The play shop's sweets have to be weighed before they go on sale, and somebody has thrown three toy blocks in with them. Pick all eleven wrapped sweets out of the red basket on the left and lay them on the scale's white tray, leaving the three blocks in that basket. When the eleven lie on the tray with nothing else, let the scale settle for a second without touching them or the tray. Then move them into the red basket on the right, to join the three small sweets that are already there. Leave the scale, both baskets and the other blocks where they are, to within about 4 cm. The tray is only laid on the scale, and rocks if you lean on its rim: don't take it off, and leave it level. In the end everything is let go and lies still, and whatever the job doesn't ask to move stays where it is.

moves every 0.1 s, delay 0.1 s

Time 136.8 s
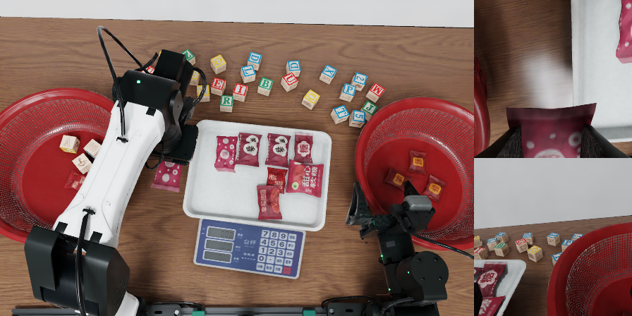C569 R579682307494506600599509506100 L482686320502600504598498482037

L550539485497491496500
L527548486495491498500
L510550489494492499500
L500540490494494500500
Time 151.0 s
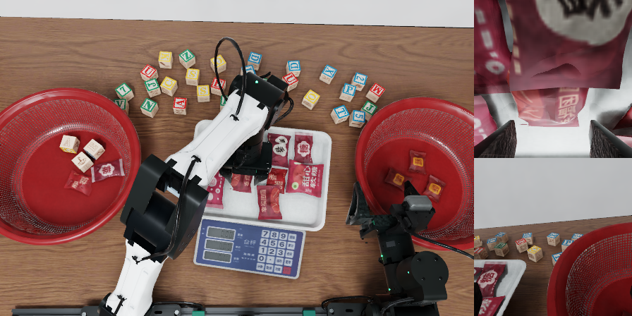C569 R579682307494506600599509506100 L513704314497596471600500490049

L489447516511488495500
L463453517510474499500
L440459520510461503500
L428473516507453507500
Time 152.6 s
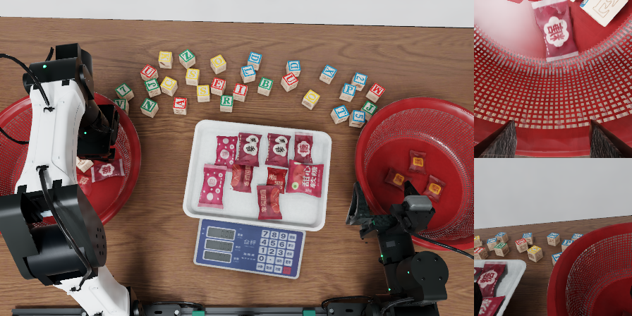C569 R579682307494506600599509506100 L443696327506600494495506600049

L466494496503482507500
L480494497502490505500
L487492497501495505500
L490492498501497505500
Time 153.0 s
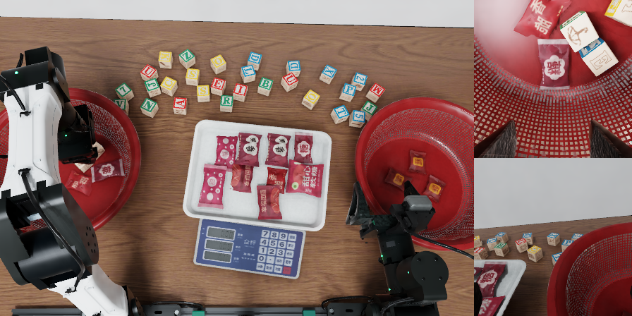C569 R579682307494506600599509506100 L434696327504600497477504597049

L491492498502498505500
L492492498502498504500
L492492498502499504500
L493492498501499504500
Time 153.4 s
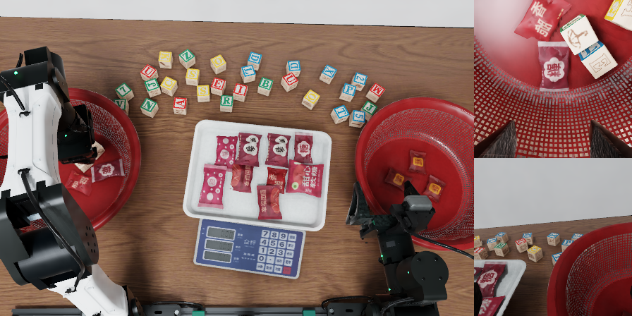C569 R579682307494506600599509506100 L433696327503600496476504597049

L494493498502499503500
L497494499
L499496500
hold
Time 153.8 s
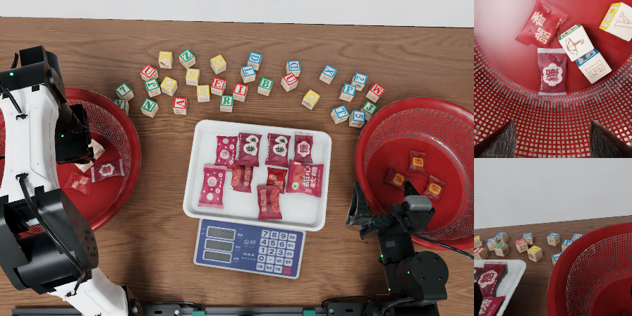C569 R579682307494506600599509506100 L432694326500600498475502597049

hold
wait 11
L503508500
L505514500
L512531498
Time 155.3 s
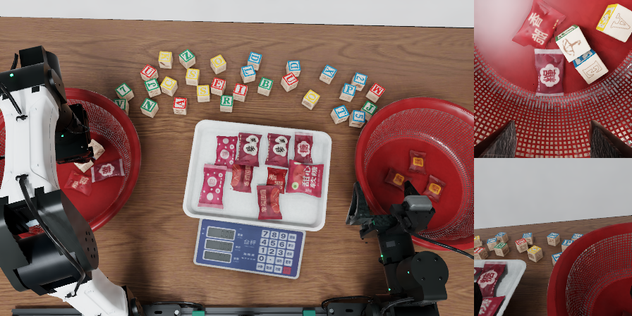C569 R579682307494506600599509506100 L432696327499600499474501597049

L518543498
L521551495497499499500
L519553495497499499500
L512548495497498499500
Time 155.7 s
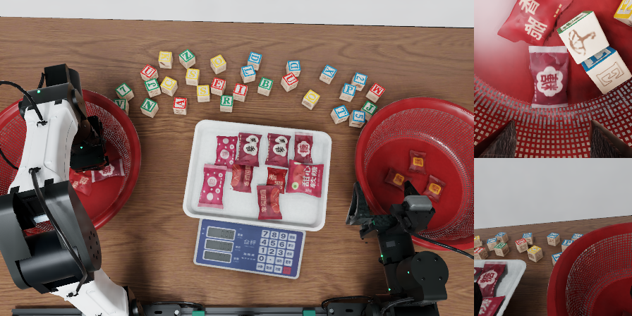C569 R579682307494506600599509506100 L436709327499600501475499597049

L508545493495499498500
L505532494496499499500
L504522496497500499500
L504516496497500499500
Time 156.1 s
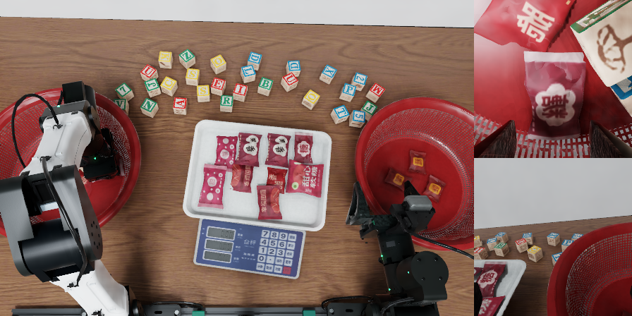C569 R579682307494506600599509506100 L438722326499600500473500596049

L504515496497501499500
L504516495496501499500
L504515495495501498500
L504512495495501498500
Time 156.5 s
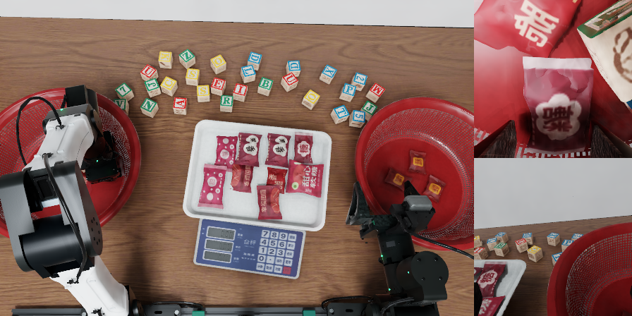C569 R579682307494506600599509506100 L438725326499600499473501596049

L504509496496501499500
L504507497497501499494
L504507497497501499494
L504507497497501499487
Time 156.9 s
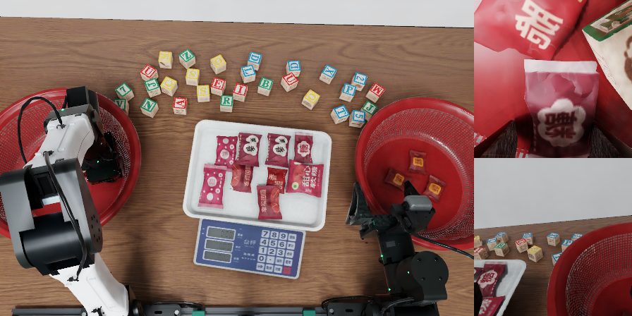C569 R579682307494506600599509506100 L438726326500600498473502596047

L504507496497501499487
L503507497497501499487
L503507496497501499487
L503506496497501499487
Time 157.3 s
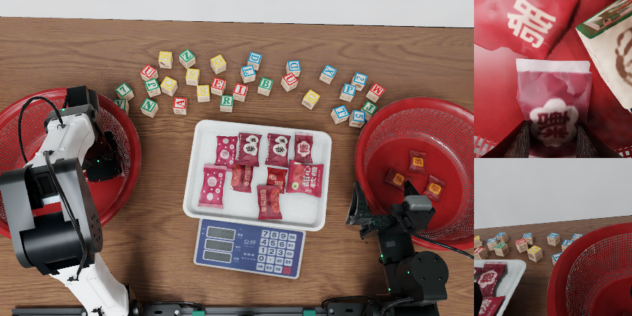C569 R579682307494506600599509506100 L438726327499600499473501596031

L503506496497501499487
L503506496497501499494
L503506496497500499494
L503506496497501499494
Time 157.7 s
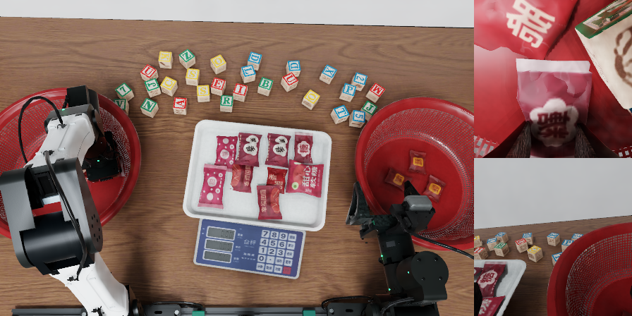C569 R579682307494506600599509506100 L438726327499600499473501596030

L503506496497501499504
L503506496497501499500
L503506495497500499500
L503506496497501499500
L503506495497501499500
L503506496497501499500
L503506496497501499500
L501496502500500500508
L500486508504500500500
L499471513509501502500
L497455517515501503500
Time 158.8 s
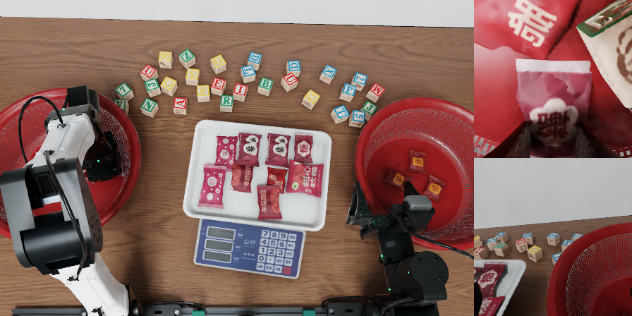C569 R579682307494506600599509506100 L438726326499600498473501596030

L492437516515512504500
L488426512513523505500
L487429512511536506500
L487434511511545507500
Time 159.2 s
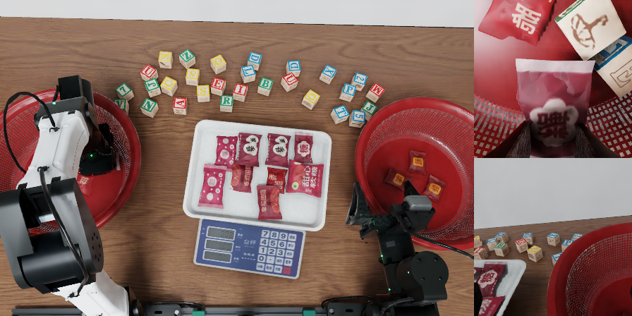C569 R579682307494506600599509506100 L438712327498600504485495599030

L492440509509550507500
L498442509509553508500
L507446511510554508500
L515448511510555508500
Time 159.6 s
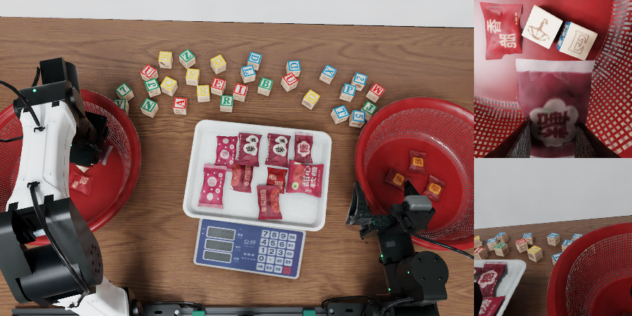C569 R579682307494506600599509506100 L436699328497600508531494595030

L525453512509555508500
L531458513509555508500
L536464512509553507500
L538467511509550507500
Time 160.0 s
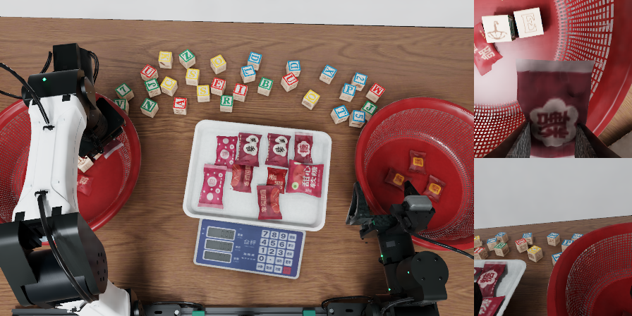C569 R579682307494506600599509506100 L445691330497599512576495565030

L530470510509538505500
L522472509509528504500
L510474506508516502500
L503476505508509501500
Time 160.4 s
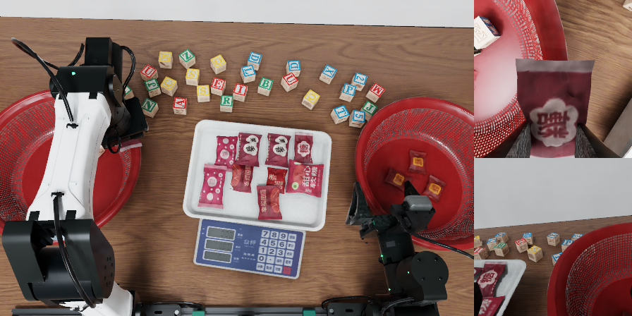C569 R579682307494506600599509506100 L455689332498599514594497533030

L500477504508505501500
L500478504508503500500
L500478504507502500500
L500478503507502500500
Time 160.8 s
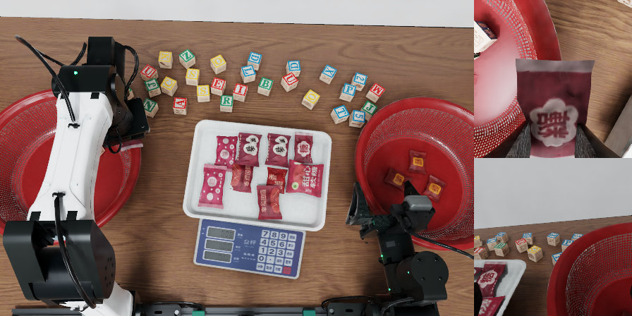C569 R579682307494506600599509506100 L455688332499599514596497528030

L500480504507501500500
L500487502505501500500
L500495501
hold
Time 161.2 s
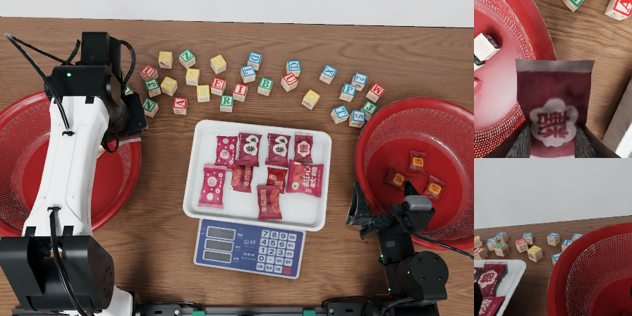C569 R579682307494506600599509506100 L455683333498598521596496527030

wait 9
L508502497
L515502493499501500500
L536504484498503500500
L552505474497503501500
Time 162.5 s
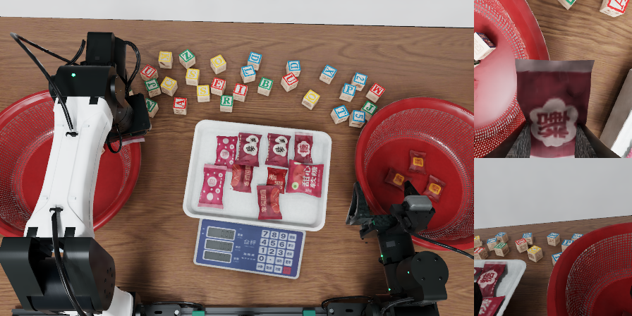C569 R579682307494506600599509506100 L459683333499598521597496524030

L566505466496505501500
L569505463496504502500
L567507462496503503500
L566508462496503503500
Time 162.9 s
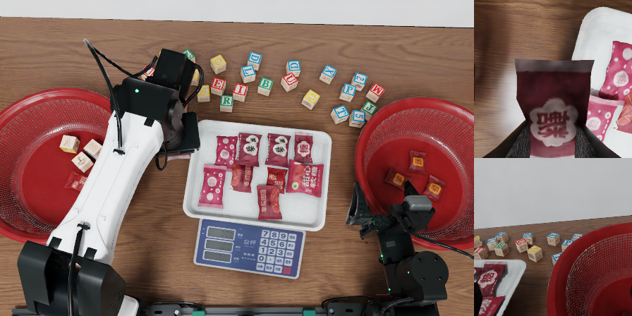C569 R579682307494506600599509506100 L484683324504598518599494511030

L565508463496503504500
L565509466496503504500
L568510471496503504500
L569509473497503504500
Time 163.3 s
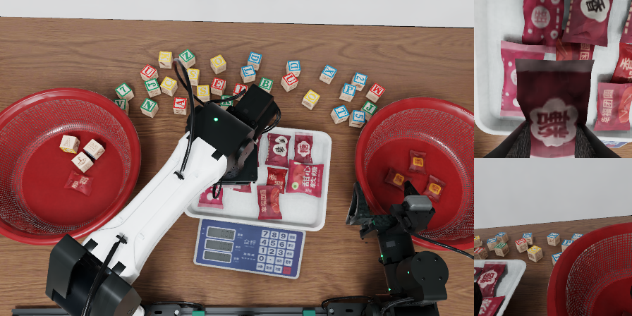C569 R579682307494506600599509506100 L509684310504599512600496499030

L569512473498503503500
L569515474498502503500
L556528479498501503500
L545539484499500503500
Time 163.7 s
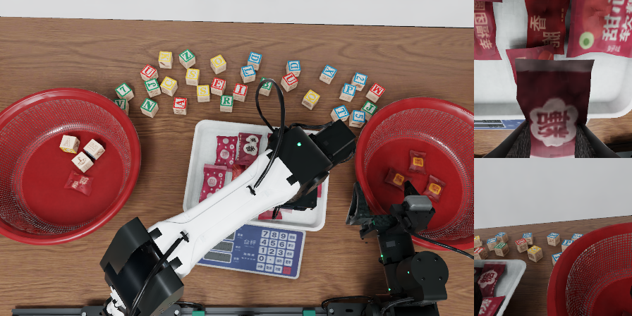C569 R579682307494506600599509506100 L533688300503600507599497489030

L524544491
L510543498500497502500
L497536498499497503500
L493531498499498504500
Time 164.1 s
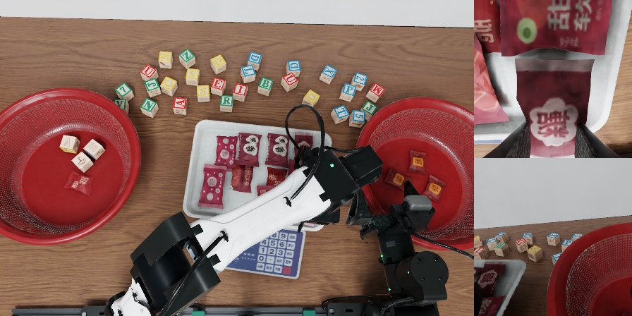C569 R579682307494506600599509506100 L543698297504600507599496488030

L494522498499498504500
L495517498499498504500
L495514499499498504514
L495513499499499504513
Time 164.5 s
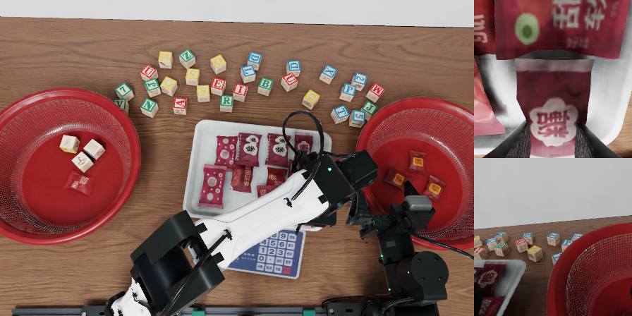C569 R579682307494506600599509506100 L543702296504600507599497489032

L495513499499499504508
L496513499499499504500
L496512499499499503500
L497508500
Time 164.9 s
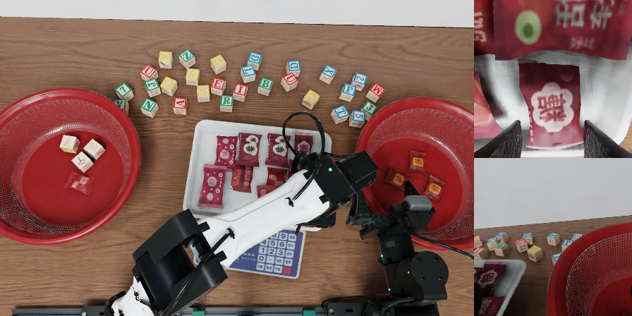C569 R579682307494506600599509506100 L542703296502600506599499489042

L498503500
hold
L499491501
L500481501
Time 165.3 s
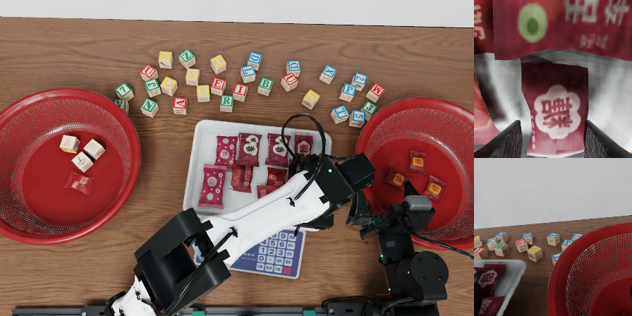C569 R579682307494506600599509506100 L542705296501600505599500490042

L486463506502501500500
L475447512503501498500
L452451519503503496506
L436455528504504494506
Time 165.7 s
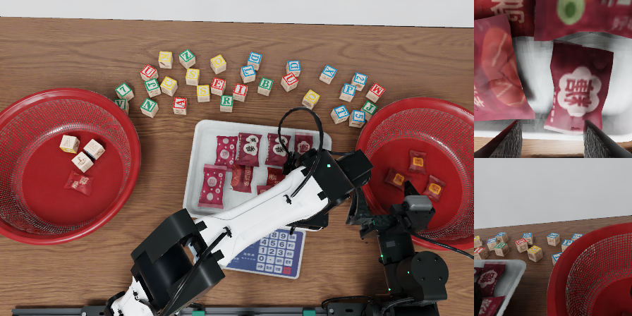C569 R579682307494506600599509506100 L535700296496600502599504490043

L420470527503506496508
L416485521501509498506
L416493518499511499508
L418493518499513498506
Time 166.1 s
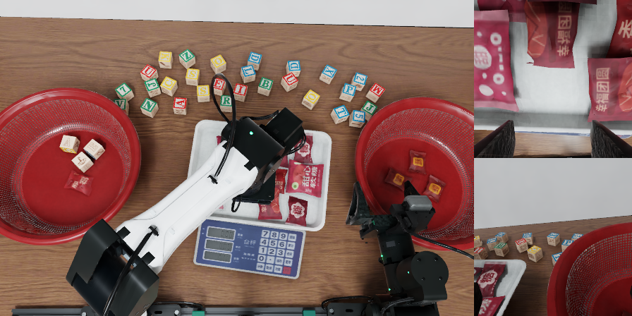C569 R579682307494506600599509506100 L509692305498600503600503492052

L421492519500514497508
L422493518501515497506
L423494517501516497508
L423494517501516497506
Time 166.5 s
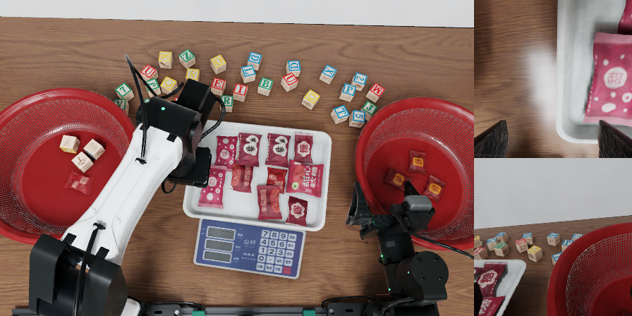C569 R579682307494506600599509506100 L479692312497600501599503489062

L423494517501516497508
L423495518501516497505
L424497517501516498506
L424498515501515498505
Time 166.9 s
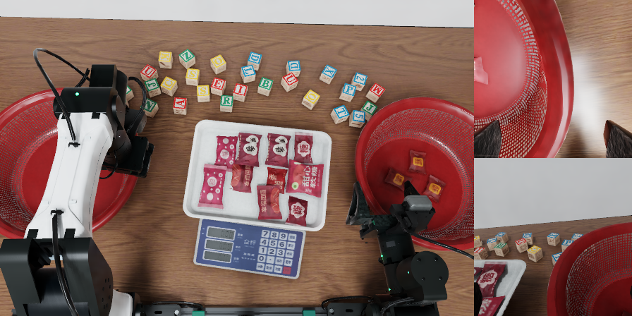C569 R579682307494506600599509506100 L451693317497600499599502484070

L434498510502514498505
L443498507503513498500
L461496505503511499500
L473494506504509499500
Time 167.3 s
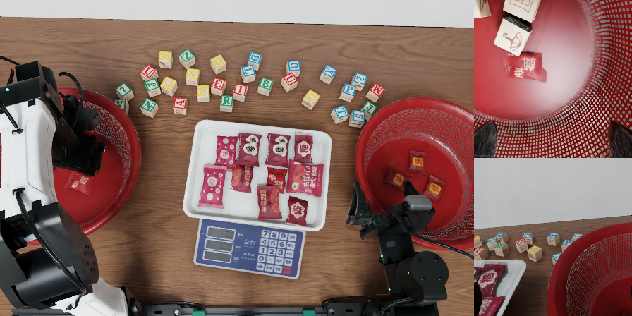C569 R579682307494506600599509506100 L429696318499600496597500477075

L486492508504507499500
L492491508505505500500
L496491508505504500500
L497491507504503500500
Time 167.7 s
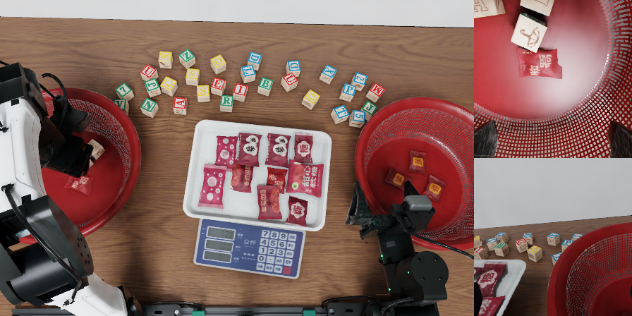C569 R579682307494506600599509506100 L424697318499600496596499472075

L497491507504502499500
L497491507504501499500
L498493505503501499500
L501496503
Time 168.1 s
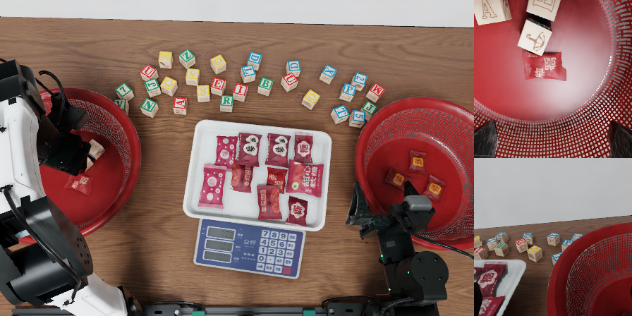C569 R579682307494506600599509506100 L423695319499600498596501470075

L502498502
L502498501
hold
hold
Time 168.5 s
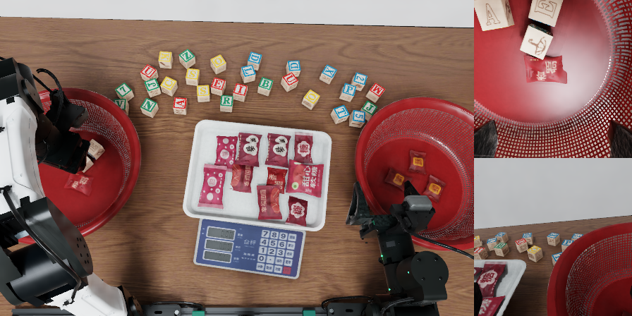C569 R579682307494506600599509506100 L423694320500600500595500470075

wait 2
L499507499
L498513498
L496532494
L496551489
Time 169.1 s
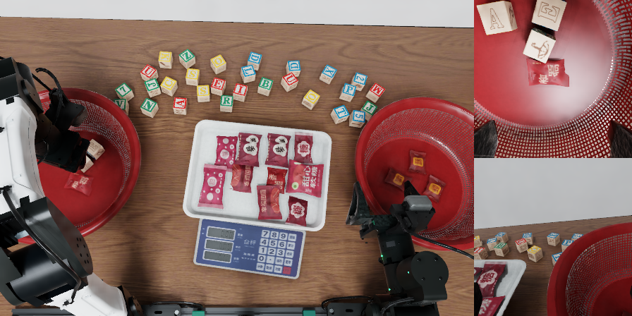C569 R579682307494506600599509506100 L423696321499600502595502470075

L498561485496501499500
L500563484495501498500
L502555485495501498500
L503547486495501498500
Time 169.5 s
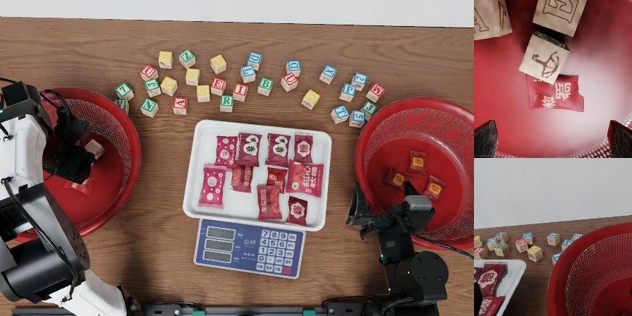C569 R579682307494506600599509506100 L420713320498600503595503470075

L504533489496501499500
L504525490497501499500
L504520490497500499500
L504519489496500498500
